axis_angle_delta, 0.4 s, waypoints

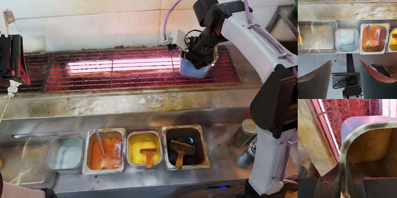R 438 -176 312, 25 26 -93, 95 -22 20, 9. L 278 329 456, 47 -3 -88, 0 -100 3, 46. Camera -63 19 850, 56 -3 -83, -5 -100 0

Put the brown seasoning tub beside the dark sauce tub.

right position: 0.0 0.0 2.0; rotation: -0.23 0.97 -0.01 0.1; gripper: 0.0
left position: 0.0 0.0 0.0; rotation: -0.57 -0.59 -0.57 0.1; gripper: 4.6
